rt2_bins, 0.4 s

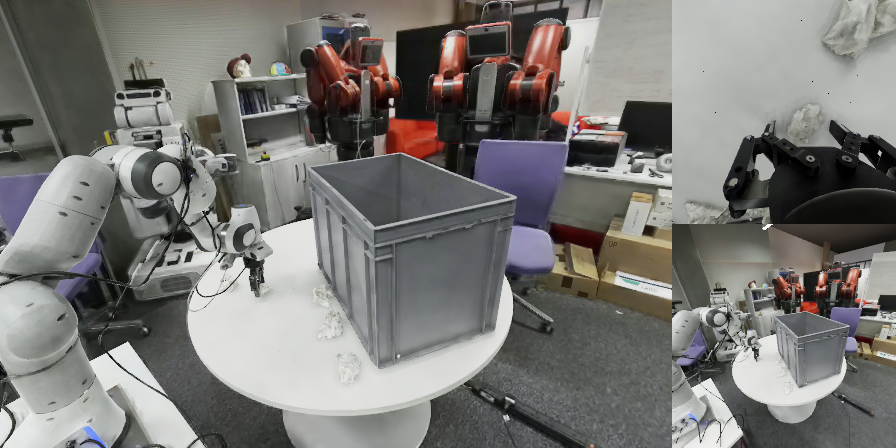R 584 208 12, 0 -1 -100, 69 72 0, 86. Camera 57 -757 742, 64 65 -41, 68 -73 -7

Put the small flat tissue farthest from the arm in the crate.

0 127 128 128 128 128 128 12
